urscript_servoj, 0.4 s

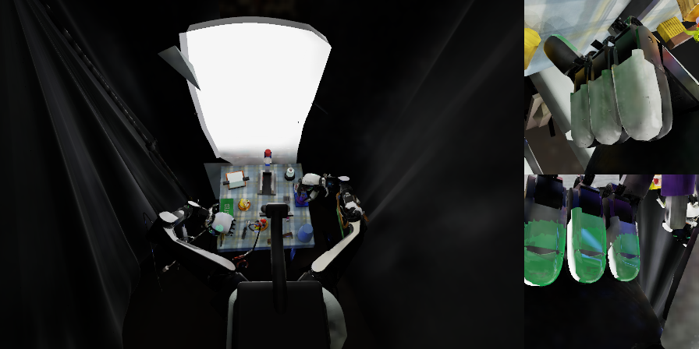R joints -41 -78 122 -66 71 27, 465 -193 46, -63 61 -47, -70 -72 0, 30, tips 49 105 69, 59 57 79, 27 85 -5, 45 78 -12, 57 80 -32. L joints 57 -51 73 82 -75 26, 269 240 17, -52 6 -85, -12 -99 0, 23, tips 37 -98 72, 40 -53 78, 18 -76 6, 34 -76 -8, 49 -75 -21. Camera -171 38 1256, 55 -1 -84, -1 -100 0
servoj([-0.7207, -1.3620, 2.1263, -1.1566, 1.2369, 0.4788]) # right
rq_move(174) # right
set_thumb([0.049, 0.105, 0.069]) # right
set_index([0.059, 0.057, 0.079]) # right
set_middle([0.027, 0.085, -0.005]) # right
set_ring([0.045, 0.078, -0.012]) # right
set_little([0.057, 0.080, -0.032]) # right
servoj([1.0034, -0.8818, 1.2691, 1.4271, -1.3073, 0.4478]) # left
rq_move(194) # left
set_thumb([0.037, -0.098, 0.072]) # left
set_index([0.040, -0.053, 0.078]) # left
set_middle([0.018, -0.076, 0.006]) # left
set_ring([0.034, -0.076, -0.008]) # left
set_little([0.049, -0.075, -0.021]) # left

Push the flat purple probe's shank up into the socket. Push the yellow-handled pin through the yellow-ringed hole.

servoj([-0.7353, -1.3632, 2.1104, -1.1397, 1.2274, 0.4623]) # right
rq_move(255) # right
set_thumb([0.050, 0.099, 0.067]) # right
set_index([0.059, 0.063, 0.077]) # right
servoj([1.0143, -0.8999, 1.2809, 1.4294, -1.3064, 0.4558]) # left
rq_move(255) # left
set_thumb([0.038, -0.093, 0.071]) # left
set_index([0.040, -0.058, 0.076]) # left
